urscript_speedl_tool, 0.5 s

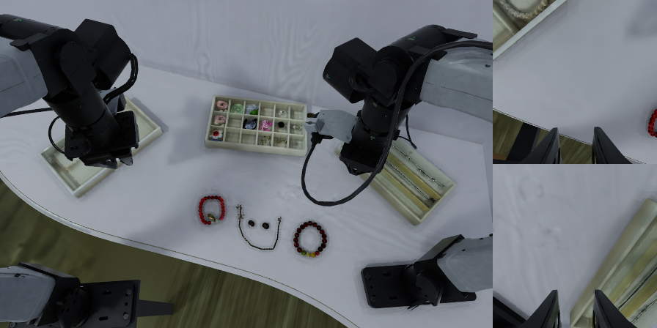R 222 478 244, 11 99 -4, 45 -2 89, 24. L -208 467 240, 1 100 -1, 97 0 24, 24. Camera 593, 3 89 45, 100 -3 0

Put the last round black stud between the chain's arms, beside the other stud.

speedl(in_tool([-0.003, 0.005, -0.001, 0.00, 0.01, 0.00]), a=5) # right
rq_move(192) # right
speedl(in_tool([0.000, 0.000, 0.000, 0.00, 0.00, 0.00]), a=5) # left
rq_move(191) # left
